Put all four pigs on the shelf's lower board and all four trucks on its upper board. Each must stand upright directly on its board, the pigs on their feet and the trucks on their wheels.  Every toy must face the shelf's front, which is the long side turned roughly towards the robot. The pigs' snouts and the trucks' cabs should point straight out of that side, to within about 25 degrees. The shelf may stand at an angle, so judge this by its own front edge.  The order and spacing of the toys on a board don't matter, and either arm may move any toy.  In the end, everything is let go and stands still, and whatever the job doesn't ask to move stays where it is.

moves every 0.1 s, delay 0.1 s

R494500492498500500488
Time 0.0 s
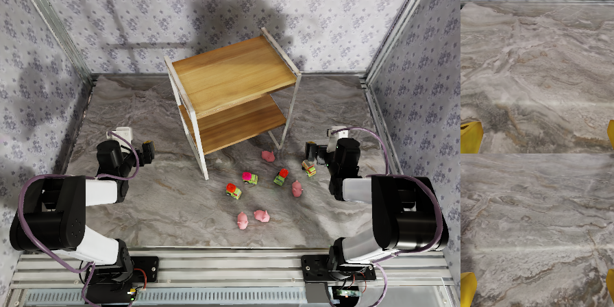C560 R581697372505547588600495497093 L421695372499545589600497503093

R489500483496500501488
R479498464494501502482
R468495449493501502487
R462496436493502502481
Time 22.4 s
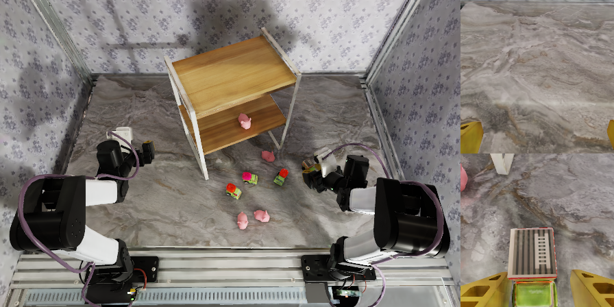C560 R568709354460559570587500549040 L421695372499545589600497503093

R499499500500499501493
R499499500500499501493
R500499500500500500493
R500500500500500500493
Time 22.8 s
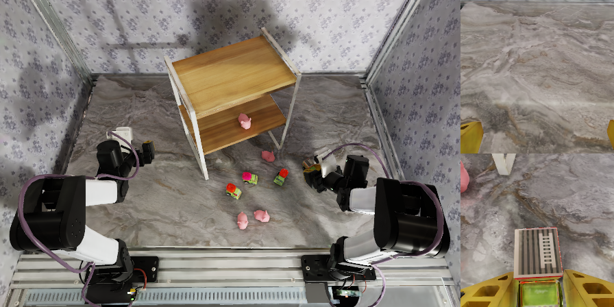C560 R568709354460559570587500550030 L421695372499545589600497503093

R500500500500500500493
R501500500500500500495
R500500501500500500495
R500491500500500500506
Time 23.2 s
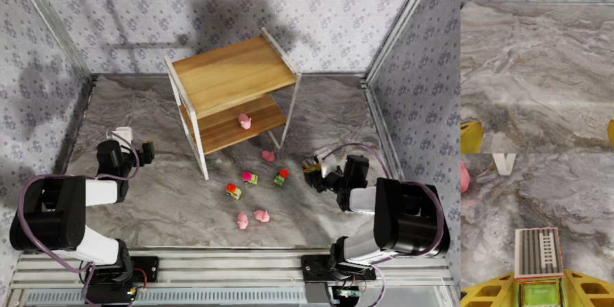C560 R568709354460559570587501550029 L421695372499545589600497503093

R501482499
R500463498
R499446499
R493436497
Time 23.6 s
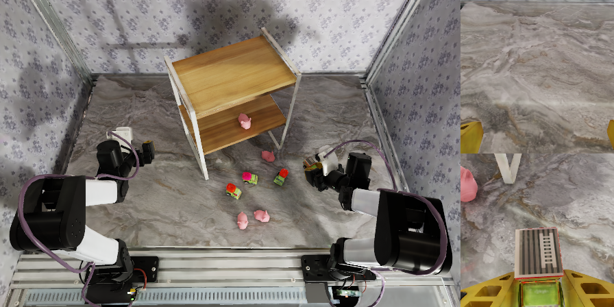C560 R568702354460558571587500550029 L421695372499545589600497503093

R489437492496501501500
R483442487493502501500
R482445486491504501500
R484446487491506500500
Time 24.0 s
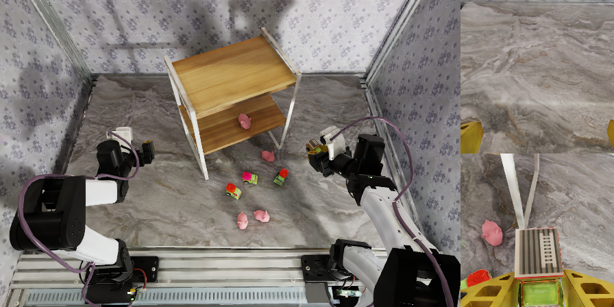C560 R563678355457554573585497552029 L421695372499545589600497503093

R487444488492507500500
R487443489493508500500
R486441489494508499500
R484441489495508499500
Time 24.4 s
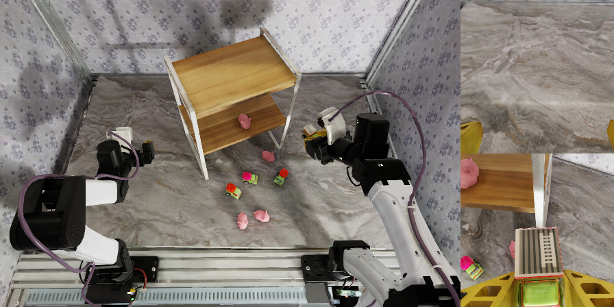C560 R555654353457556571585499552029 L421695372499545589600497503093

R483442490496509499500
R481447491495510499500
R480450493494511498500
R480449496495511498500
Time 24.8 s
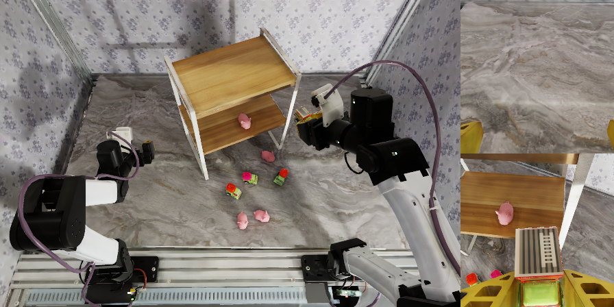C560 R545635350456555571585500553029 L421695372499545589600497503093

R480448500496513498500
R484458507497514498500
R486466513497514497500
R491483525497514497500
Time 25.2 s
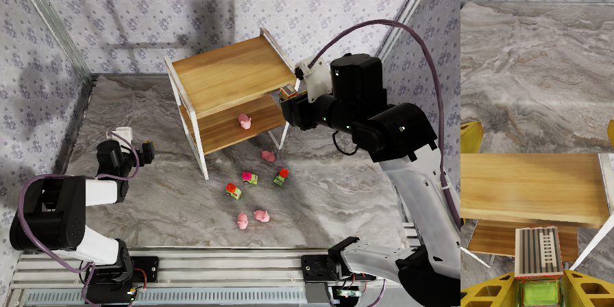C560 R532615351458557571586501550029 L421695372499545589600497503093

R492493534498514497500
R498500527499512497500
R496501529501509498500
R493497532502507499500
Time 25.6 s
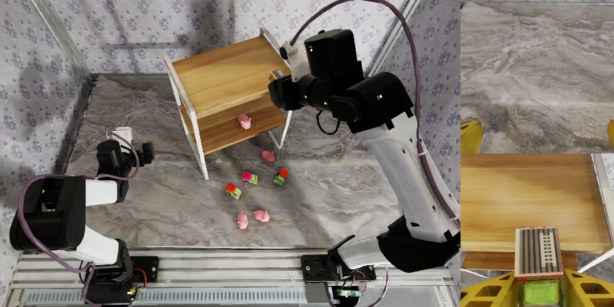C560 R528616360465561571590501544029 L421695372499545589600497503093

R489494541504506500500
R493495535504506500500
R493498536504505500500
R492493539505505501500
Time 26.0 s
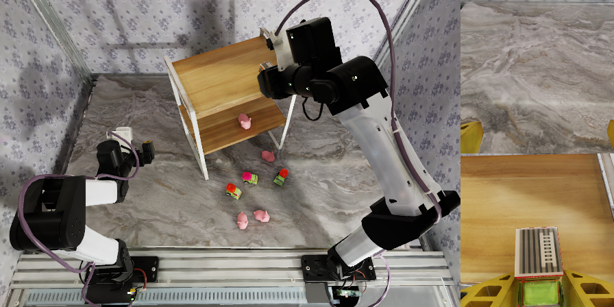C560 R523618368466563569590501544029 L421695372499545589600497503093

R490489545506505502500
R491496543505505501500
R493503536504504500500
R496503528504504500500
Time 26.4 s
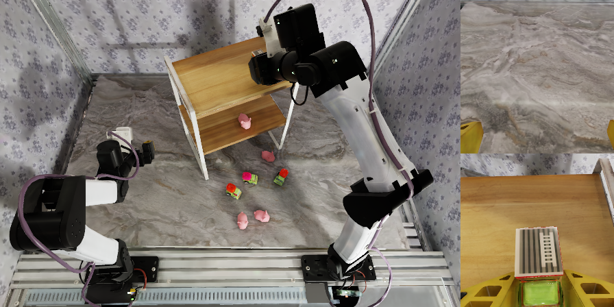C560 R519619378466562571590501543029 L421695372499545589600497503093

R499501524505503501500
R500498521507503502500
R501496519507503502500
R500501517506503501500
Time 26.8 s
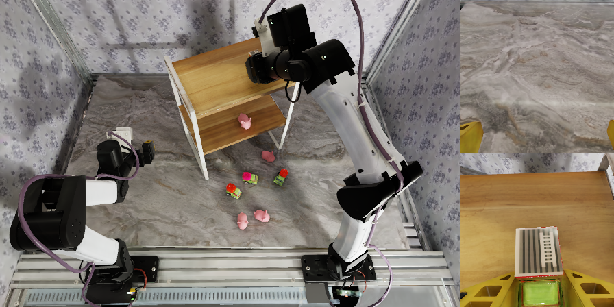C560 R518622382467564570591501542029 L421695372499545589600497503093

R500500514506503501500
R501501514506503501500
R502497512507503502500
R503496510507503502500
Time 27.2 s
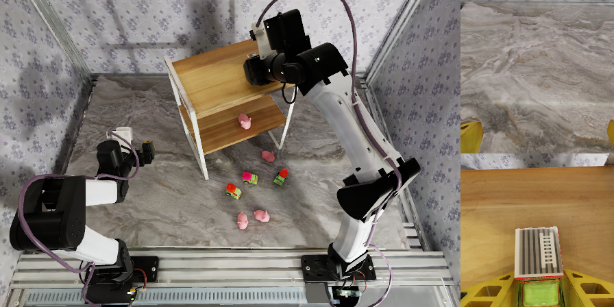C560 R517625385467563570591501542029 L421695372499545589600497503093

R505498506505503501500
R506499504504503500500
R507498504503503500500
R507498503503503499500
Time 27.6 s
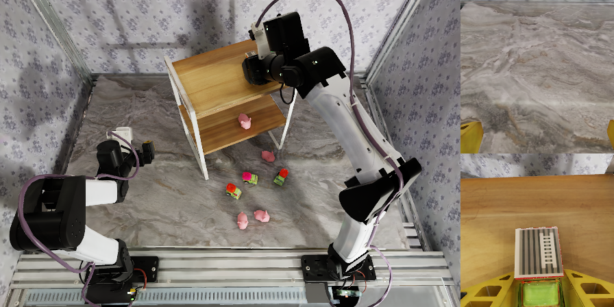C560 R516626386466560572591501542029 L421695372499545589600497503093

R507498503502503499500
R507498503502503499500
R507498503502503499500
R507498503502502499500
R506498502
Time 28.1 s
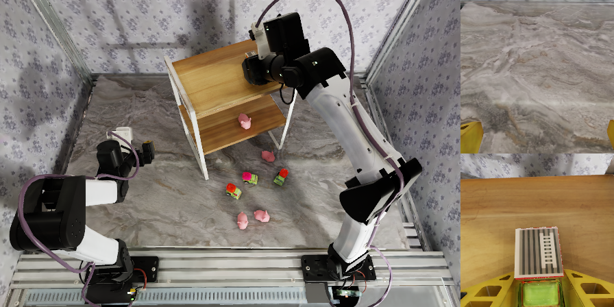C560 R516626386466560572591501542029 L421695372499545589600497503093

R506498502
R504498501
R503499501
R502499500
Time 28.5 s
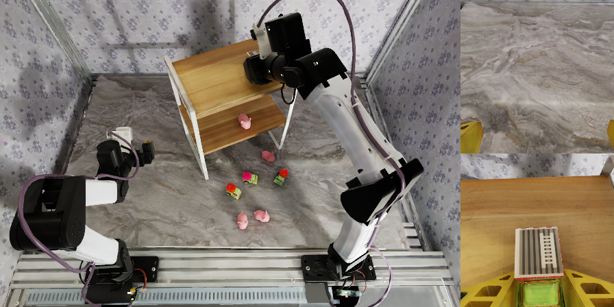C560 R517626386467560573591500541029 L421695372499545589600497503093

R502499500
hold
hold
hold
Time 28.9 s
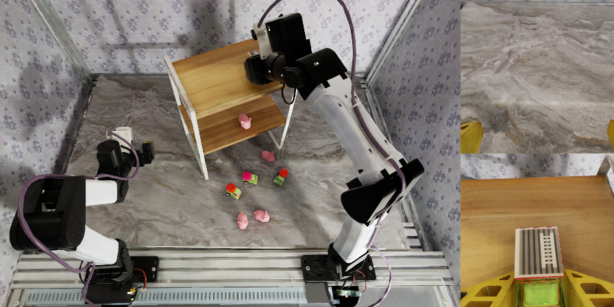C560 R518626386468560574592500540029 L421695372499545589600497503093

hold
hold
R500499500500500501518
R499499500500500501518
R499498500500500501511
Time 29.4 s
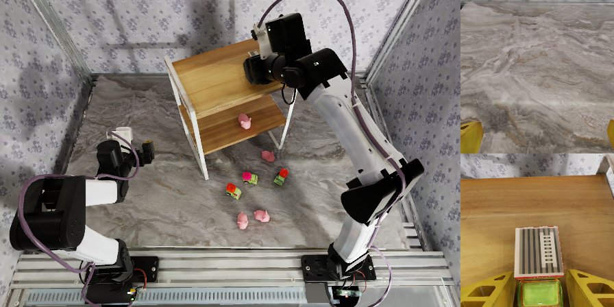C560 R518626387468560574592499540041 L421695372499545589600497503093

R498497499
R498497499
R498497499
R502495490
R506492481
R512489467
R516486459
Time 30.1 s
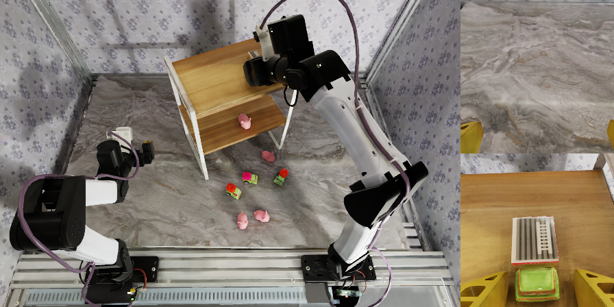C560 R520624383468559574592499540046 L421695372499545589600497503093

R520486452
R520489448
R517497449498494499500
R513503452498489499500
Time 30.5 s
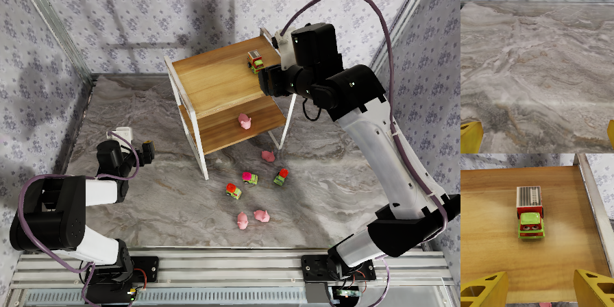C560 R528617370468556576592500539046 L421695372499545589600497503093

R509519454497482499506
R504532455496476498506
R500550455496472498500
R495558455498469500500
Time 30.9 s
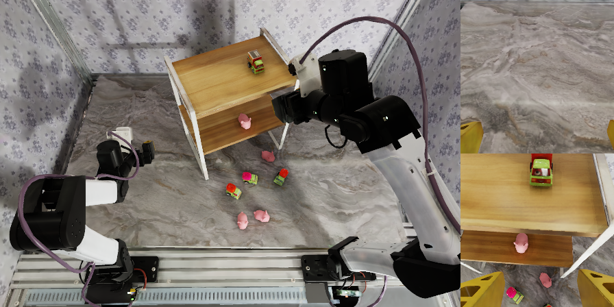C560 R534623354460558570586499551052 L421695372499545589600497503093

R490564455499469501500
R487561458501470502500
R485558461503471503505
R486559463503473503505
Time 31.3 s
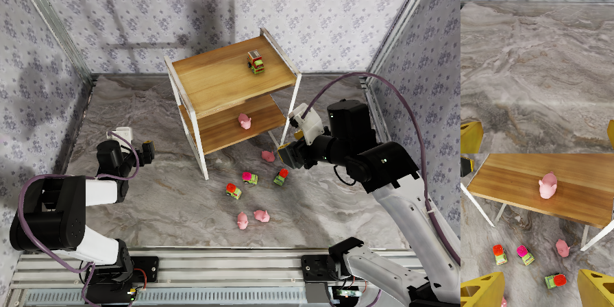C560 R536647338446565554572501570053 L421695372499545589600497503093

R487560463503474503500
R488560462504475503500
R488559463504476504500
R489558463504477504500
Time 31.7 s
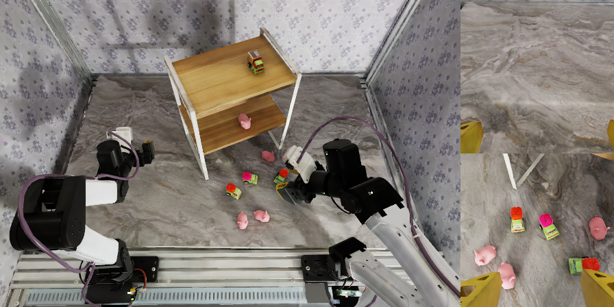C560 R536671324437566541555501583056 L421695372499545589600497503093

R489549468503479504500
R489542471503481504500
R489528479503484505500
R489521482503486505500
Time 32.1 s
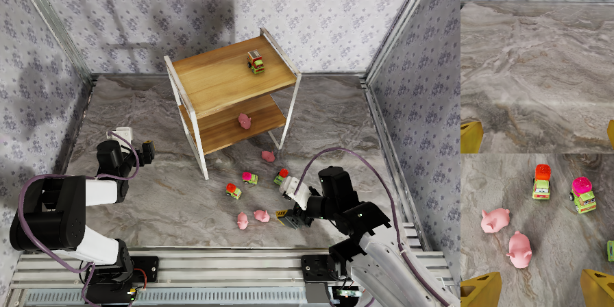C560 R536690314433567531543501590056 L421695372499545589600497503093

R488508488502489505500
R489501491501491505500
R490498493500492504500
R491499493499493504500
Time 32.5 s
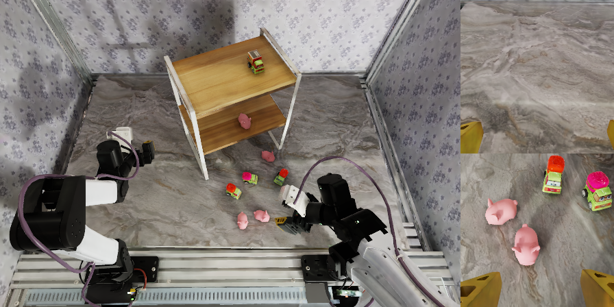C560 R536693312430564530538498593056 L421695372499545589600497503093

R492500493499494504500
R492500492498494503500
R494501493498495502500
R496501495498496501500
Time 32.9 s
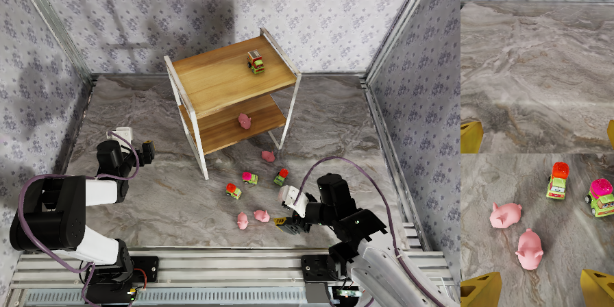C560 R534693312427563528535498594056 L421695372499545589600497503093

R498502497
hold
hold
hold
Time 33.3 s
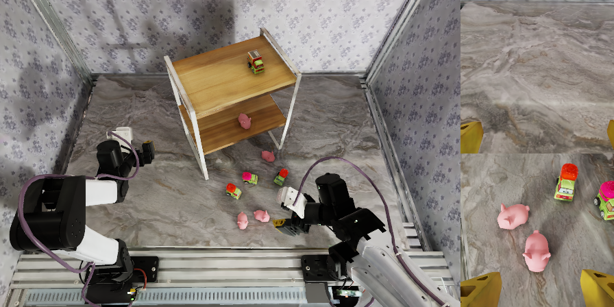C560 R533693311426562525532500595056 L421695372499545589600497503093

hold
R496508501
R491515501500501500500
R489520503
R489519508501506500500
R490514514502508500500
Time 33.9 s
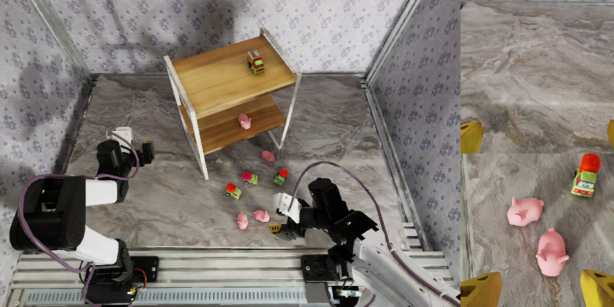C560 R530699308425563520527502596056 L421695372499545589600497503093

R490511517503508501500
R491508519504508501500
R492507518504507501500
R492505517505506501500
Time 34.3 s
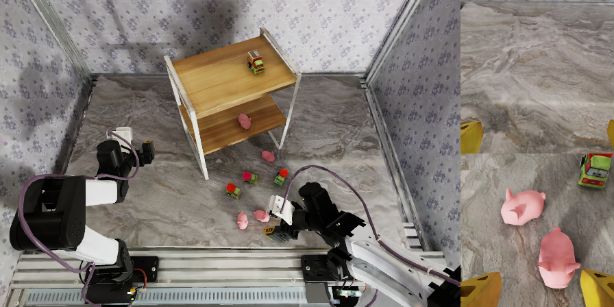C560 R527705308426564520528503596056 L421695372499545589600497503093

R493503516505506502500
R495500515505506502500
R496500514504506501500
R496500514504506501500
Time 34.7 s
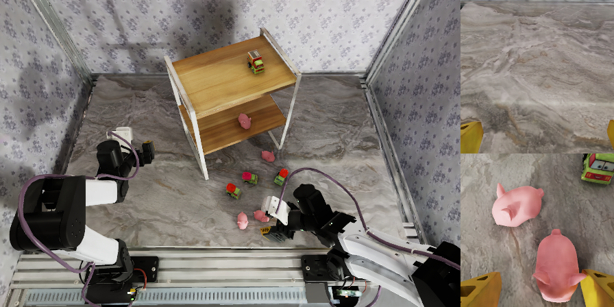C560 R525708309426564520529503596056 L421695372499545589600497503093

R497501512503505501500
R498502511503505500500
R498502510502505500500
R498500510503505500500
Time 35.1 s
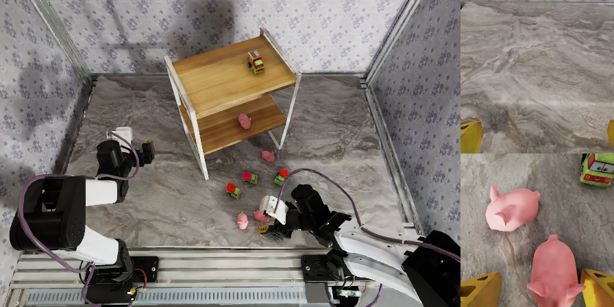C560 R524709310426564521529502596056 L421695372499545589600497503093

R500500510502506500500
R501499509502506500500
R502499509502505500500
R502500508501505499500
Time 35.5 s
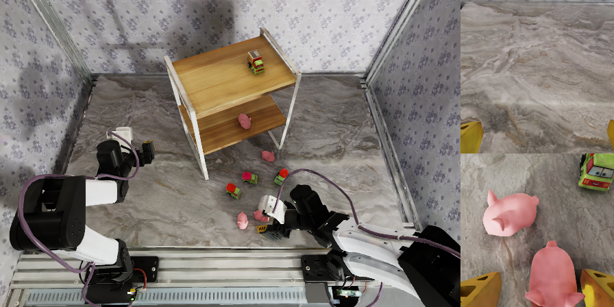C560 R523709311425563522530501595056 L421695372499545589600497503093

R502500507501505499500
R502500506501504499500
R501500505501503500500
R501499503
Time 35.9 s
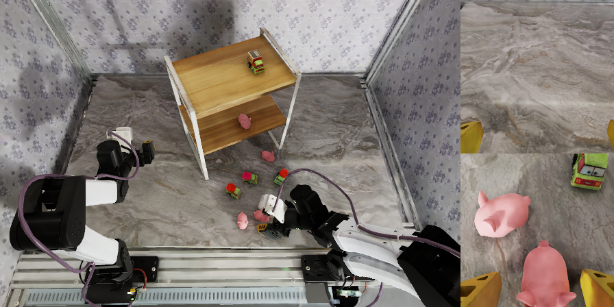C560 R524710312427563525533501594056 L421695372499545589600497503093

hold
hold
hold
R500500500500500500495
R500500500500500500495
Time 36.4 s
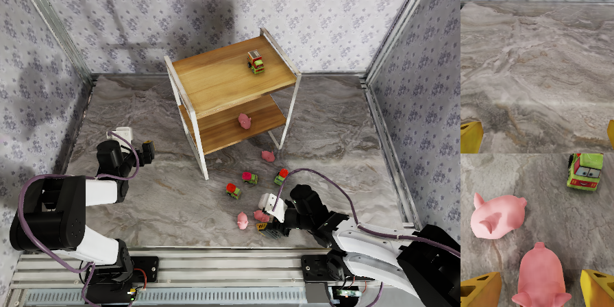C560 R524710313427563526534500594055 L421695372499545589600497503093

R500500500500500500493
R500500500500500500493
R500500500500500500493
R500500500500500500493
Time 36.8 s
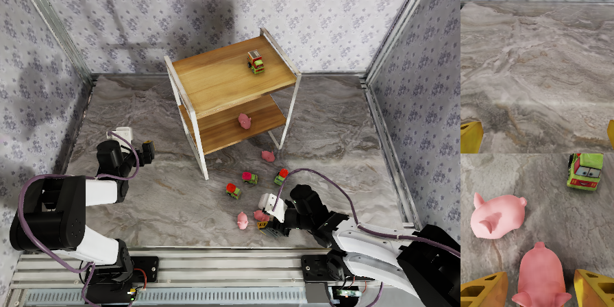C560 R524710313427563526534500594046 L421695372499545589600497503093

R500500500500500500493
R500500500500500500493
R500500500500500500493
R500500500500500500493
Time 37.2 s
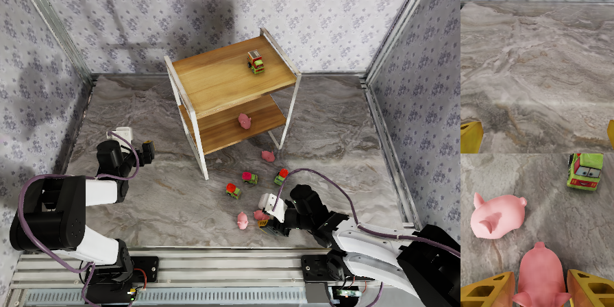C560 R524710313427563526534500594035 L421695372499545589600497503093

R500500500500500500493
R500500500500500500493
R500500500500500500493
R500500500500500500493
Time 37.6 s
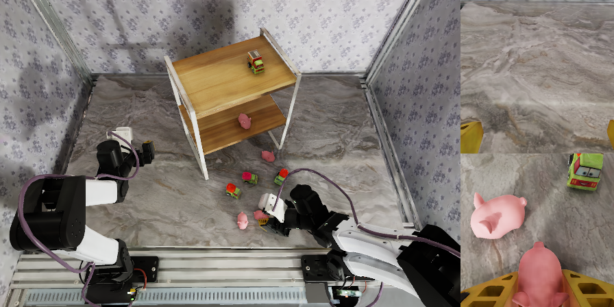C560 R524710313427563526534500594025 L421695372499545589600497503093

R500500500500500500493
R500500500500500500493
R500500500500500500495
R500500500500500500495
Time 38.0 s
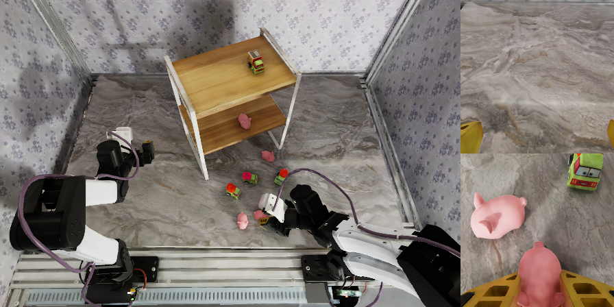C560 R524710313427563526534500594021 L421695372499545589600497503093

R501494500500500500506
R501488499
R503474499
R504464498498502499500
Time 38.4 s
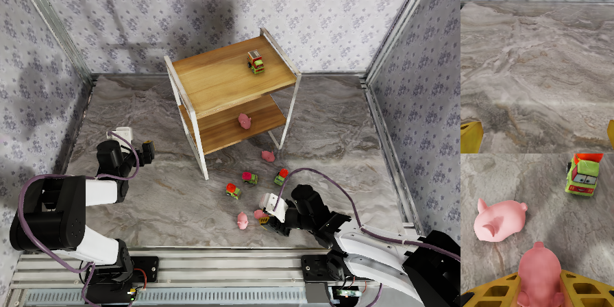C560 R524707313426561527534499594021 L421695372499545589600497503093

R505457503497507498500
R508458505495513498500
R514462520494521498500
R517461534495527500500
